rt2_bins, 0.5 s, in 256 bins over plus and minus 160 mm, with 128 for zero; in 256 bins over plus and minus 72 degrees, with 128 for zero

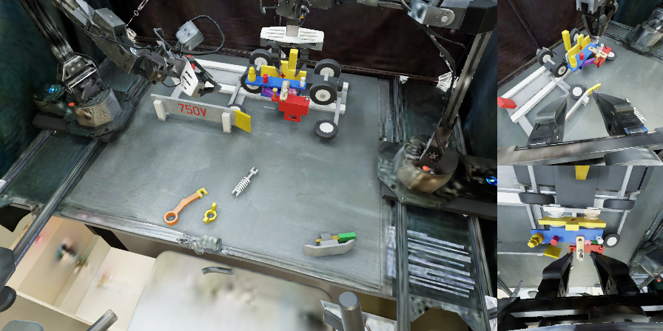R 132 -85 182, 0 -1 -100, 7 -100 1, 35. L 50 96 181, 58 -59 -57, -71 -71 0, 45. Camera -563 -161 708, 57 15 -81, 25 -97 -1

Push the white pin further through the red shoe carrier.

0 108 128 150 127 121 138 169 128 128 128 128 128 128 62
